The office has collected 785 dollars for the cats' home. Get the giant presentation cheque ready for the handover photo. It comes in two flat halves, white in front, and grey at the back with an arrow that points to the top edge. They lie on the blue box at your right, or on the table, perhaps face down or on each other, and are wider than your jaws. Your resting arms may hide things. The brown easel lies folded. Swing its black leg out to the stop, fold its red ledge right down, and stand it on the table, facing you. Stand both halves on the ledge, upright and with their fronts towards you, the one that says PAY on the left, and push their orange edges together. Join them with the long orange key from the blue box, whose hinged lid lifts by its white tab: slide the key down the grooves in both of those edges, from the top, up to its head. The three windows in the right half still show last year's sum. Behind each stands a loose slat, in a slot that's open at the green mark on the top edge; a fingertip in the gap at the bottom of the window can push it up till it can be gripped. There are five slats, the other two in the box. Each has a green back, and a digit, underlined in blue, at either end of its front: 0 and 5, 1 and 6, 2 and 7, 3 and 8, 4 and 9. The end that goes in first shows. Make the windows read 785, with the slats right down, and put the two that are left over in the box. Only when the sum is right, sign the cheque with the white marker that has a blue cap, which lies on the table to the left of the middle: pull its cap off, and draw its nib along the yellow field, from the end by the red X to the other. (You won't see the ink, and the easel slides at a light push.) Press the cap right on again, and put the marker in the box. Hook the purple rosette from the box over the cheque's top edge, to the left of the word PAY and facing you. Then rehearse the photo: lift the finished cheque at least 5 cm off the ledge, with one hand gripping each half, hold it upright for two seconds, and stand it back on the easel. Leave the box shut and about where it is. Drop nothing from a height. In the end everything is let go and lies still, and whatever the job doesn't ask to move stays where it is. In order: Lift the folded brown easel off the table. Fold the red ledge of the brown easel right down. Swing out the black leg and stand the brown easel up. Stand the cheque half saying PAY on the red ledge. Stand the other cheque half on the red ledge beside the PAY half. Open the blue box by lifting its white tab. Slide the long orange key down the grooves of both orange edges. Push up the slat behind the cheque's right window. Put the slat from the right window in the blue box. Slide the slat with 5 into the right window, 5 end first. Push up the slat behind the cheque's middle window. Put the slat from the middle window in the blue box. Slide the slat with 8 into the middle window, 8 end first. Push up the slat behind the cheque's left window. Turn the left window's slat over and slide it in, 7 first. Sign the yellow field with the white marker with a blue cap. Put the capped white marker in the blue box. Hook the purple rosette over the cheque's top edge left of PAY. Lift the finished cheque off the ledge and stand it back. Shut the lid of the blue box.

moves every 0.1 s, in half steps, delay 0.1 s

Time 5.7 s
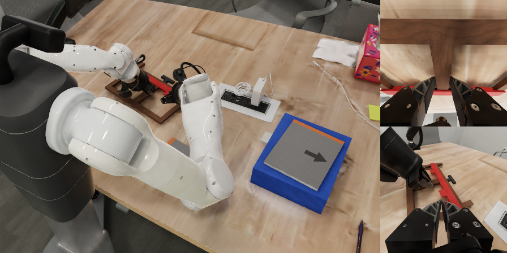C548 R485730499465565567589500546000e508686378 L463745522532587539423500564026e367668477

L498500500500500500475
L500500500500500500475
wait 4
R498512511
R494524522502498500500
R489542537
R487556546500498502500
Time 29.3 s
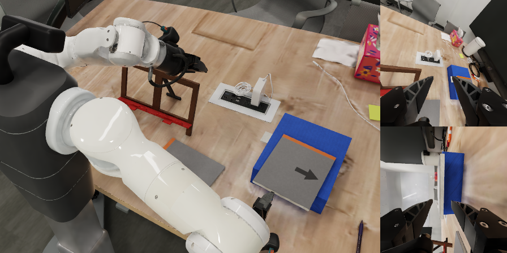C548 R554726393555511583493599491041e514643321 L507672463569563536571451450042e401665473

R502498502
R502498502
R500498502
R500498502
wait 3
R512500518
R521502530
R523500534e478522482
R514498519e470522474
R517494511502504498493
R515500515500502498493
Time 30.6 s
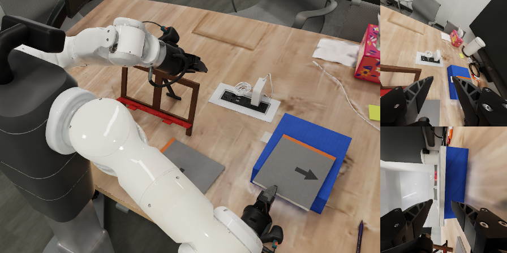C548 R558726398556511582494599491038e511646318 L507672463569563536571451450042e401665473

R514500518e479520486
R511500514e474522481
R514496509
R511498512
R509500514
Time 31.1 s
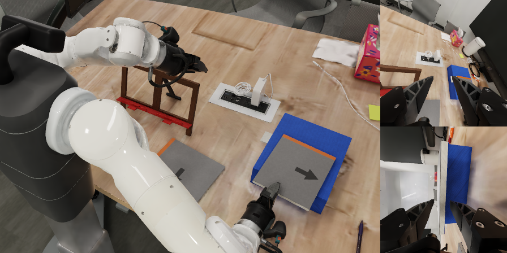C548 R560726402556510582495599491035e508649316 L507672463569563536571451450042e401665473

R506502509e486516493
R503500505500500500466e484512491
R506498499502502500466
R502498500502500500480
R500500500500500500487
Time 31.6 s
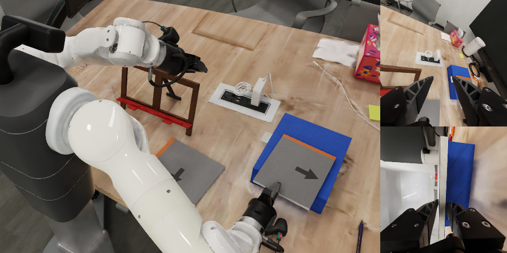C548 R561726404556510583495600492014e506651316 L507672463569563536571451450042e401665473

R500502498498500502487
R500504498498500502488
R500504498
R500504498
R500506498
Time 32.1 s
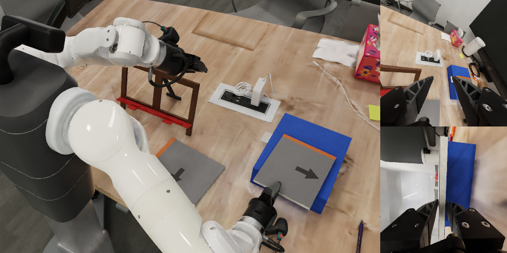C548 R561726404556510583495600492014e506649315 L507672463569563536571451450042e401665473

R500506498
R500506498
R500506498
R500504498
R500504498
R500504498
R500506498
R500506498
R500504498
R496488501
R494472501
R485444507497500496490
R480426512496500493489e475452468
R466426534488498474489e479468476
R460432545480502455489
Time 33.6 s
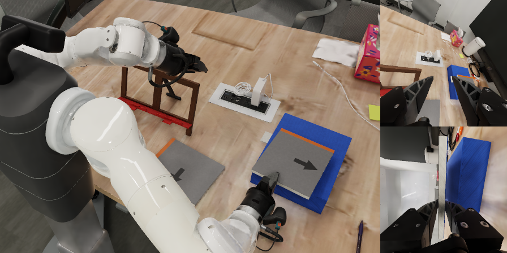C548 R557711408558509581508598483012e507642314 L507672463569563536571451450042e401665473

R453448561477500450490
R454460565476498446490
R455468567476496446490
R455470569474496446490
R455474569475496448490
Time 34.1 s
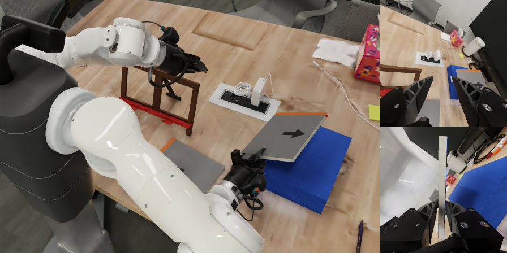C548 R547705420560501580549579462012e511642318 L507672463569563536571451450042e401665473

R464468565478500445490e472574492
R467470566477504437490e474582501
R462468573475504428490e460602502
R458470580471504420490e439622502
R456468585470506414490e429632511
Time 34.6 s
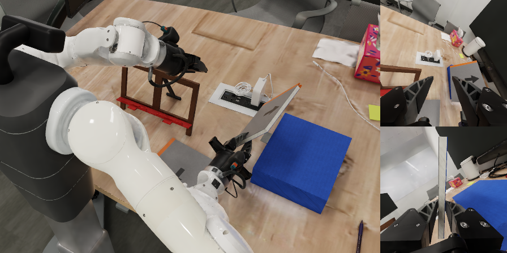C548 R539703432556496582574546452012e506656319 L507672463569563536571451450042e401665473

R459472586471508412490e429630523
R459476586471508412490e438620535
R458482582473506420490e450600545
R461488576475504430490e467578546
R468492562481502447490
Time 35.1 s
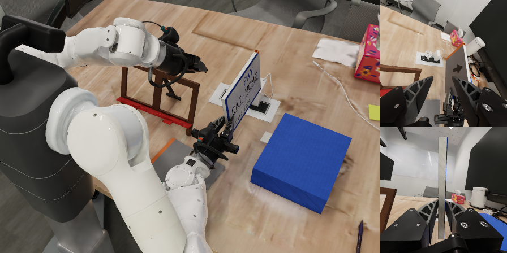C548 R528701450551482584581477446012e496677324 L507672463569563536571451450042e401665473

R472494553481502457490
R480494539487502468490
R485492528493500477490
R493496514496500489490
R497494507
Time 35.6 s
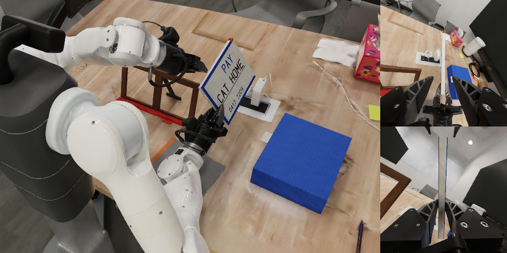C548 R523701458547480586571451450012e494684330 L507672463569563536571451450042e401665473

R500494502
R500494502
R500496502
R500496502
R500496502
R500496502
R500496502
R500496502
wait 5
L513518501500500500493
L521532502500500500493
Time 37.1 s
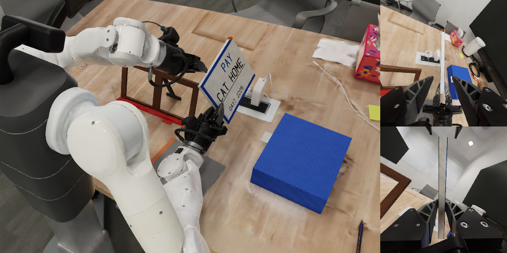C548 R524701458547479586571451450012e494684331 L508673463569562536571451450040e401665473

L520538500e503490505
L516528499e502480510
L512516510502498502495
L513512512500498500495
L513510505
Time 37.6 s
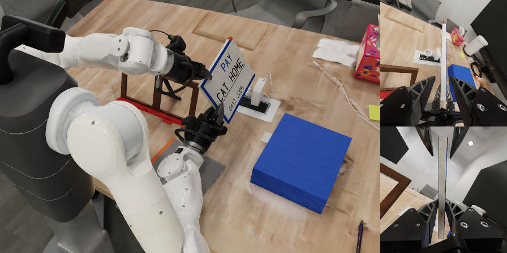C548 R524701458547479586571451450012e494684331 L512679464569563537571451450032e401663474

L511510504e502480510
L511512502e502474512
L511506512
L508506511
L505506503502500502468
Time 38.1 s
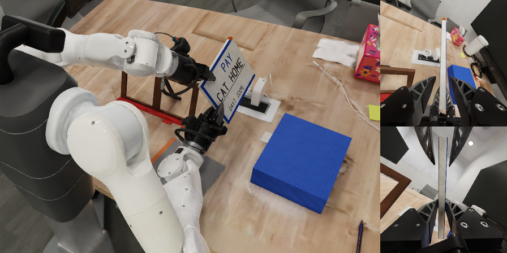C548 R524701458547479586571451450012e494684331 L514682466569563537572451451025e402661475

L502502500502500502468e503490504
L502500498500500500482
L500500500500500500489
L500500500500500500489
L500502500500500500489
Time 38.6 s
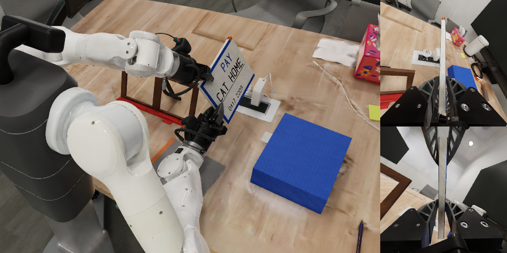C548 R523701459547479586571451450012e494684331 L515682465569563537571451450012e402660475

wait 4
R500500500500500500529
R500500500500500500529
R498500500500500500522
R498502500500500500505
hold
hold
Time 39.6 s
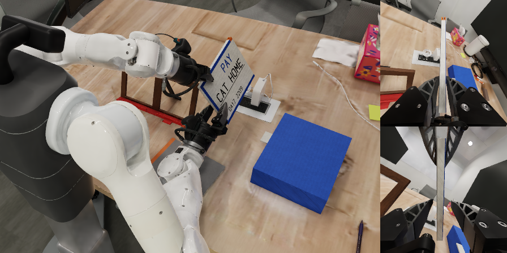C548 R524701459547479586571451449040e494683329 L515682465569563537571451450012e402659475

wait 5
R494504483
R488508464
R484518444493498508500 L491486506500506502490
R484526434486498513500 L482472512500510502490e476468523
R489526449482498520500 L461442527503518504490e447452538
R496524470477500525500 L439422539505526505490
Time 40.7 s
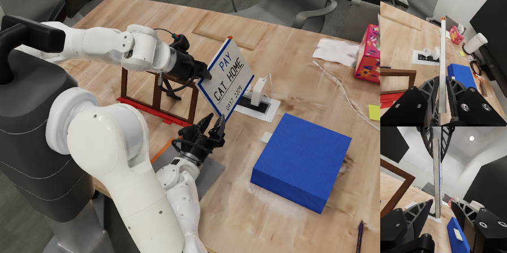C548 R521705447548490587576455453040e495676322 L510678466570565530568453444012e395655478

R499516486479500525500e507464476 L416416550507534505490
R498512490481500524500e504470481 L396426550508540509490
R500514490481502524500 L385434555508542509490
R499512494481502524500 L383438557508544509490
R495514497481502524508 L378452562508546511490
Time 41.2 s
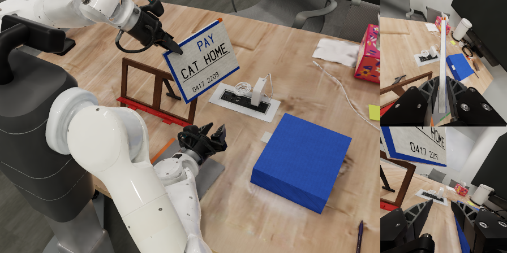C548 R521710444549518585584466459040e497668318 L486660474571570503542460418012e371643485

R494514499481502524508 L379460566508548511490
R490516502481504524507 L380478572508548511490e369304458
R495504503489502515500 L429486554508524507490
R493502508489502515500 L406482558510538508490e427308444
R491516506482506522500 L378488583512552510490e447360450
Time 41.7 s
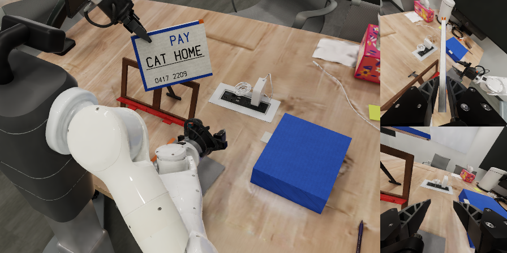C548 R520715443546541579589476461050e498668319 L468657481565574482514466407012e352625482

R488514511483508524500 L354508594511568514490e471394459
R486514513481508524507 L338556605510578518490e497422476
R485514515481508526507 L321598613510586527490e525446493
R483512518481510526508 L310640617511594534490e553470509
R484514520481512524505 L304670617511596541490e581494524
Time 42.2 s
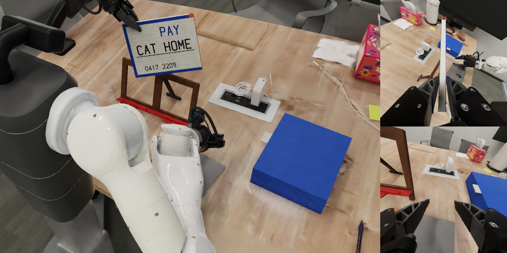C548 R515722444539567563590488457058e496679327 L460660496562572470484474405012e351613480

R482514522481512524508 L322672596509580543490e583510528
R480516523481512524506e478562580 L359654570504558538490e577524525
R479516525481514524509e517534582 L438592535500522520490
R482518522478514521507 L497542507499506504490
R488514521481512516508 L504516501
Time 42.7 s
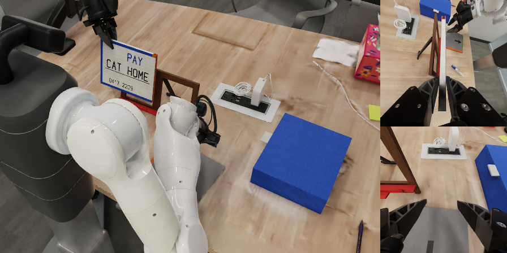C548 R511728447529586542585497447071e495690344 L437687510533583455455472415012e362615483

R484514522483510518505e562484563 L502506500
R487512515486508513505e597452543
R509504506488504502500 Le507486496
R507500503494500501500 Le507486496
R506498501e522482506
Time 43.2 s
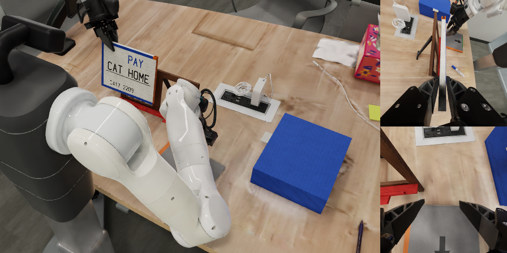C548 R507731450521593531582501442078e506687355 L437688510533583454455471416012e363615483

Re515488501
hold
hold
hold
R500516502 L501508504
R499532504 L504514507500500502490
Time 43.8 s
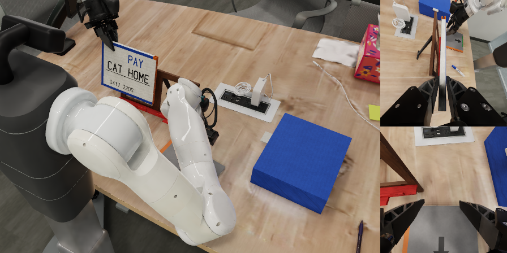C548 R508732450522593531582500442078e508686356 L437688510533583455454472416012e365615483

R496554503e510490500 L506526509
R496568503e515488501 L508532511
R503554495 L508534507500500502490
R498538490 L505532505
R489520476494500501500 L502526502
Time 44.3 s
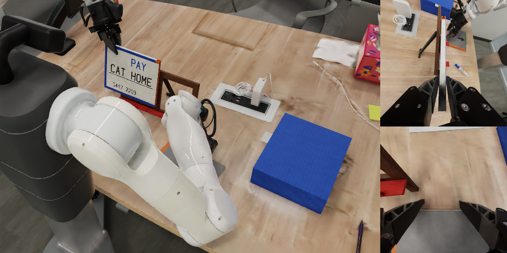C548 R507745450521593530582500442078e510684354 L439695513532584455455472415012e368617484

R481510459491500504500e518480486 L500524500e515502501
R479502449489498506500e526468478 L500520500e515498501
R483500440487498507500 L500514502
R483500438489500506500 L502506502
R481502437489500508500 L500504500
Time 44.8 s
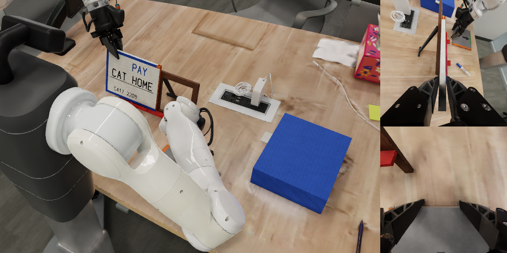C548 R503745439516596523582500442078e512679350 L439698513532584455455471415012e370618485

R480502435488500509500
R481502437487500507500e521462475
R482502442489500506500e523460481
R485500450489498506500
R489500459491498504500
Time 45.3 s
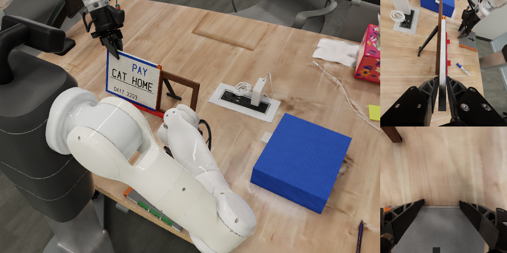C548 R498746424509599513582500442078e516672344 L439698513532584455455471415012e371618485

R495500477 Le510490498
R494500481496500503500 Le512490498
R492500479e514476497
R494502479496500503500e516474499
R496500480
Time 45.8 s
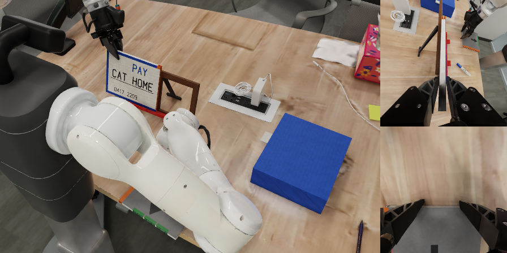C548 R496746419507599510582500442078e518667342 L439699513532583455455471415012e372617485

R495498487496500501500
R493500485
R493500485496498503500
R495500487e510482500
R498500492e509486502
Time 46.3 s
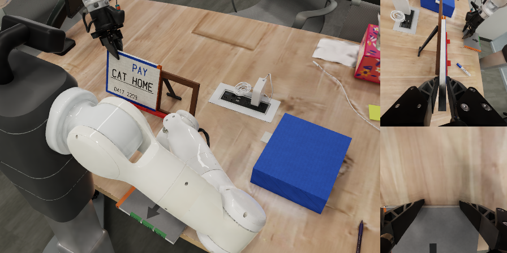C548 R495746415505600507582500443078e519665341 L439699513532583455455471415012e372617485

hold
hold
hold
L500500500500500502523
L500500500500500502523
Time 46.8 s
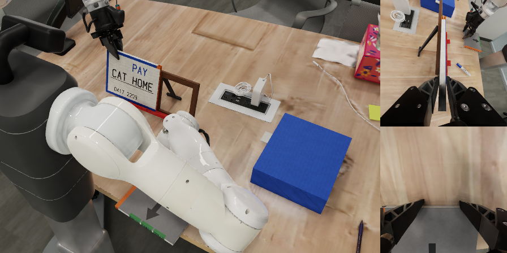C548 R495746415505600507582500443078e520663341 L439699513531584455455472415016e372617485

L502498500498500500517
hold
hold
L501500496
L501498496
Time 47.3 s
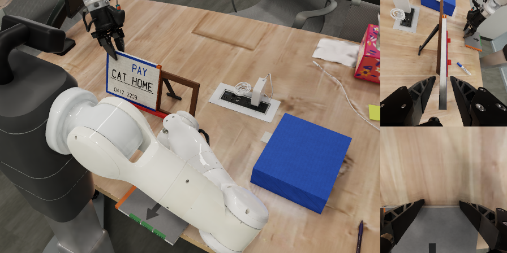C548 R495745415505600507582500443078e522658340 L439698513530584454455470416033e370615484

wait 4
R504482501 L495482507
R508464500 L489466517
R532454485510484498500 L480444521505492495494
R546452468518466496500 L470432512509484492494
R559470439518454490493 L470458463511468483483
R557486429520448488493 L477492417515454476486
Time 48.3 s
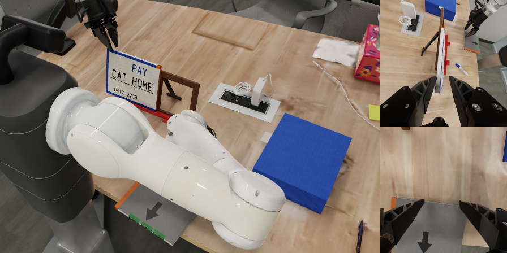C548 R502736411502597525593507465074e524632340 L434689511543584466468479408018e354615477

R554492417519446484491e486298548 L481506390512450471486e297532420
R556492415519448482495e477348554 L490504392511448465493e315576408
R550496418517450482493 L502508403509452463489
R551496422518452480495 L511514414506452462492
R539496424522456477494 L519520423504454462500
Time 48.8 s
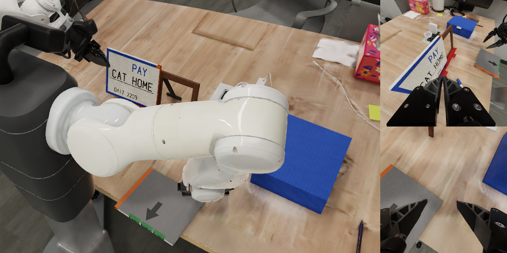C548 R513733397500589546600495508063e523602347 L435693490570571498504494400000e323623463

R531498422522458477500 L525526425502454461500
R512502422523462475493e515520513 L535532431500456461500
R501502424526464470495e522542508 L539538435498458462500
R469506421526468470493 L543546444497468468500
R455508422528472466495 L549554443496476472500
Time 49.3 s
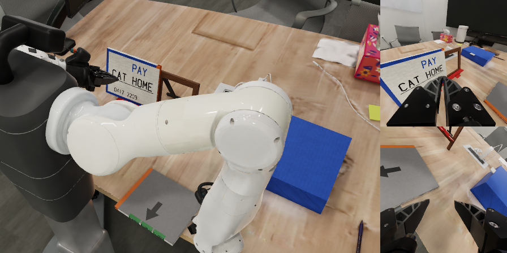C548 R515731381502573568584462538054e524608347 L444697480585539536543490410000e321633462

R439508423529476463494e518604459 L542550446496486480500e620544595
R429508425531478463500e509620457 L534544448495494487500e582560552
R416512420527480464494 L514530470497498495500
R418512421529484461500 L504518481
R421514435528486459500 L499504496
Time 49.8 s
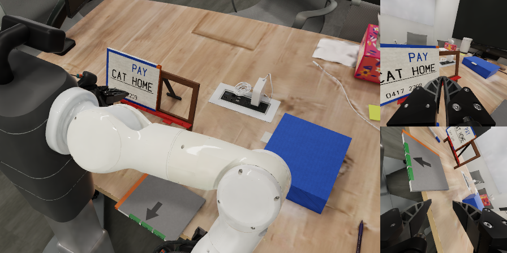C548 R499731363510548587553423536045e522632333 L451703473586529542548484414000e340638478

R424520448527486455500
R434528467531486442500e364560359
R439542470531488432500e338570362
R461550490522496440500e355566404
R478548521515500462500
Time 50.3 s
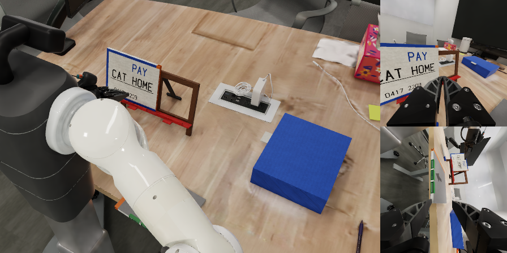C548 R482740361510520597512403519045e500651312 L451703472586530542548484414000e340638478

R489532533513498475500
R491524526510498481500
R494512511504498491500e468518492
R499502504e480502492
hold
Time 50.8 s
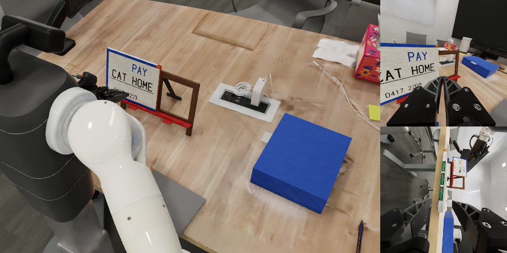C548 R481744365511514598501401514045e489659308 L451703472586530542548484414000e340638478

hold
hold
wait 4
R502504520500500500493
R504506538500500500493
R507502543
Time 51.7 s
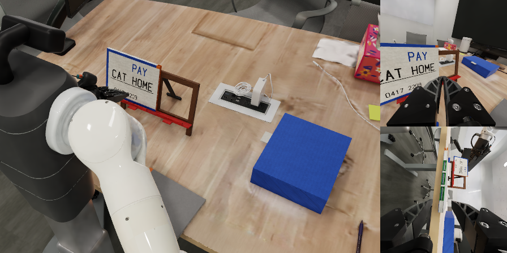C548 R481745369511515598502401515039e488659308 L451704472586530542548484414000e340638478

R505500525e487500495
R504500520e482500492
R506502517
R504500520
R504500518
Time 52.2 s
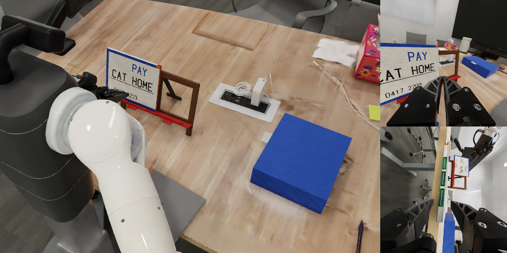C548 R482745374511515598501401515038e487659307 L451704472586530542548484414000e340638478

R503500516
R503502516e487504497
R505502515e485504495
R506500511
R501500506502502500462
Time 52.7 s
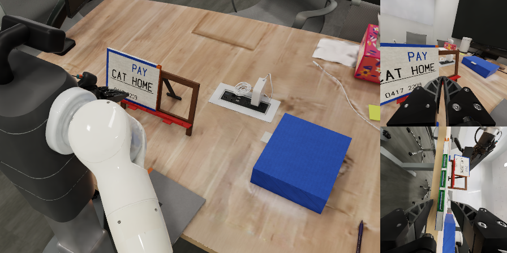C548 R483745378511514598501401514038e486660307 L451704472586530542548484414000e340638478

R500500502502502500462
R500500500500500500477
R500502500498500500486
R502502500498500500486
R502504498498500500486
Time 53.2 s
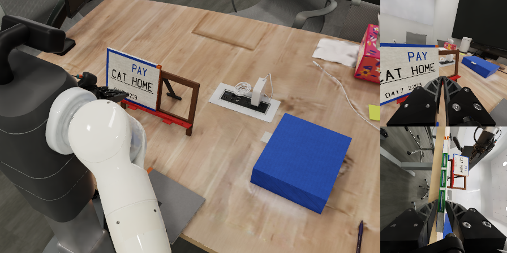C548 R482745379511513598502401513015e486659307 L451704472586530542548484414000e340638478

R502504498
R502504498
R502504498
R502504498
R502504498
R502504498
R502504498
R502504498
R502504498
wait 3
R504488499
R508474498
R512452500
R515436503
R518426507500498502488e536428495
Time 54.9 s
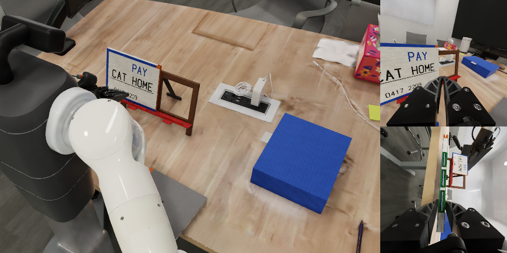C548 R485738378512515598502401515012e492651307 L451704472586530542548484414000e340638478

R519418512498498502489e541418502
R536404527488498511489
R547398541479498517489
R548396562470494525490
R560392571461496531490e452294514
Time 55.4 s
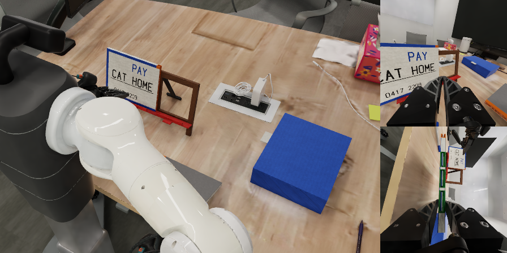C548 R496720384511528595509404527012e503625312 L451704472586530542548484414000e340638478

R578372588454496534490e407272515
R586356598448492533490e391276535
R570352612444486534490e402304557
R547352619442480535490e426336575
R518364627442478537490e462368590
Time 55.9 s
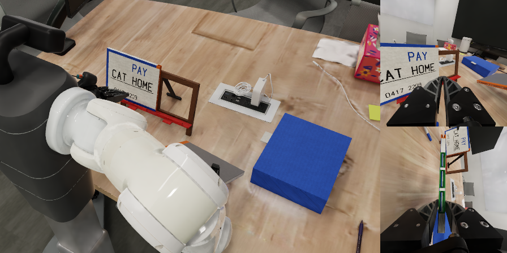C548 R516701400505560580535424554012e494595318 L451704472586530542548484414000e340638478

R499376631445480538490e495396603
R478392639443480541490e528418617
R469404643443482541490e555442627
R464420651443484542490e583466642
R465436654447488542490e598490657
